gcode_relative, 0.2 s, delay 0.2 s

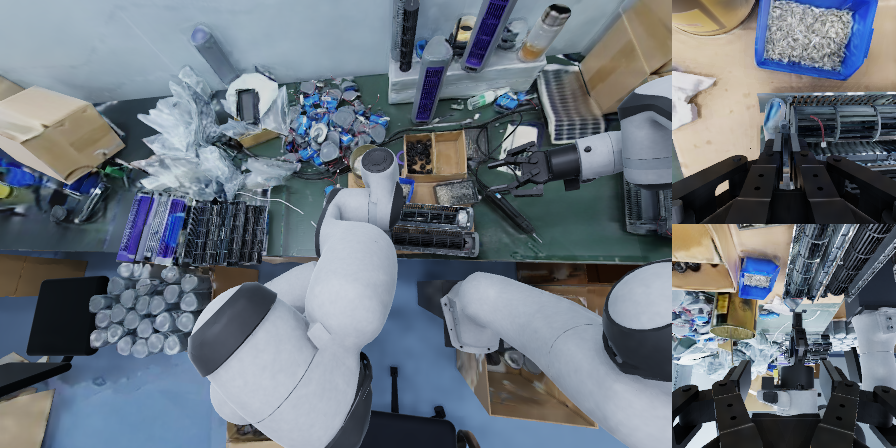R 330 -263 268, -1 86 -51, -100 0 0, 54. L 299 13 116, -1 -8 -100, -9 -99 8, 5. Camera 47 31 939, 22 18 -96, 4 -98 -17

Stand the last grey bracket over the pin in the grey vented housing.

T1 G91 G1 X0.0 Y0.0 Z0.0 A0.0 B0.0 C0.0 S54.2
T2 G91 G1 X0.1 Y0.5 Z0.0 A0.2 B-0.2 C0.1 S0.5
